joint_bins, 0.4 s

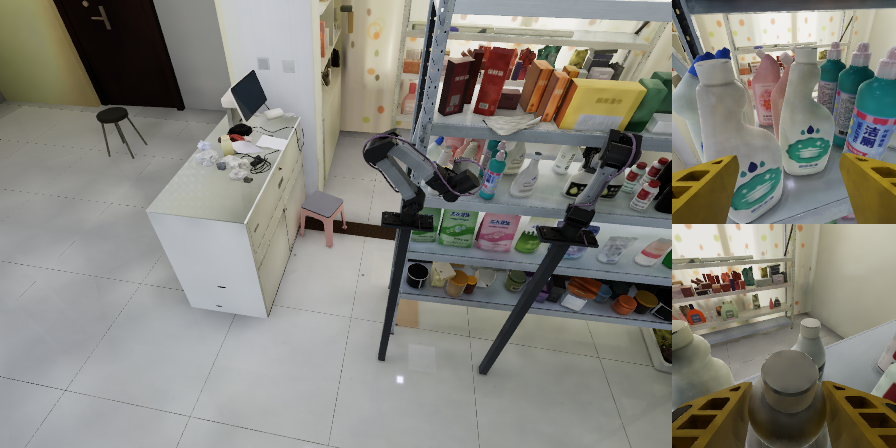R joints -23 84 30 45 4 0, 383 -488 182, 88 -45 -17, -46 -89 0, 47. L joints -99 48 16 -9 -82 -40, 137 131 177, 96 -26 -9, -26 -97 -2, 72. Camera -1119 448 1031, 72 10 -69, 14 -99 0

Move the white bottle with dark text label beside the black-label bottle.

128 128 128 128 128 128 69 128 128 128 128 128 128 196
